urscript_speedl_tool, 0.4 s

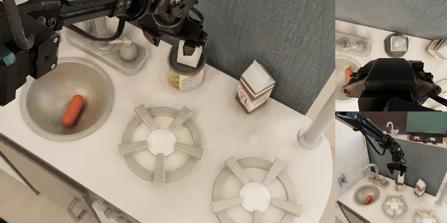R 8 571 384, 8 97 23, 94 0 -34, 44. Camera 724, 0 90 43, 100 0 0

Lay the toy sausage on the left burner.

speedl(in_tool([-0.093, -0.108, 0.001, 0.04, -0.14, 0.01]), a=5)
rq_move(53)
